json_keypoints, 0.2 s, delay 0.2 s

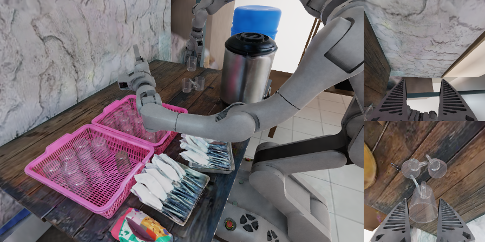R 658 -439 191, 22 -26 -94, 76 65 0, 84. L 721 64 373, 64 -74 18, -6 18 98, 92. Camera 150 787 681, 35 -72 -60, -90 -43 0
{"right": {"points": [631.8, -407.1, 303.5, 618.9, -472.1, 190.8, 697.8, -404.9, 190.7]}, "left": {"points": [644.1, 152.8, 351.8, 717.7, 73.7, 428.1, 724.8, 53.4, 318.6]}}

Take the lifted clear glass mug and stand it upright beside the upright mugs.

{"right": {"points": [631.1, -406.3, 293.3, 621.0, -468.8, 180.6, 694.2, -406.2, 180.5]}, "left": {"points": [643.9, 152.7, 351.8, 717.7, 73.8, 428.7, 724.9, 53.2, 318.0]}}
